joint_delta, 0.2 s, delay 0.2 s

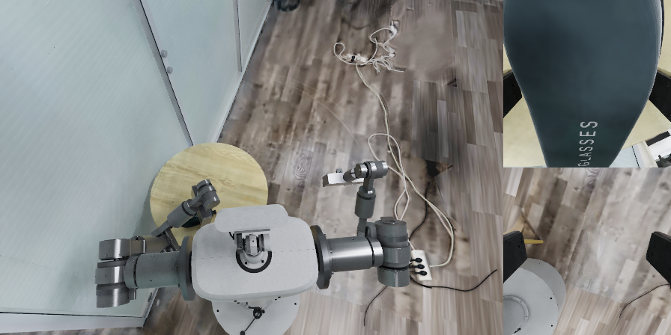R joints 121 -72 -82 -115 22 130 2, 403 -418 94, 28 3 -96, 0 -100 -3, 94. L joints -104 -95 152 -115 -11 139 5, 316 244 30, -6 23 -97, -96 -29 -1, 94. Camera -151 7 1362, 47 -2 -88, -8 -100 -2

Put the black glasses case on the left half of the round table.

L505512495490496501504499
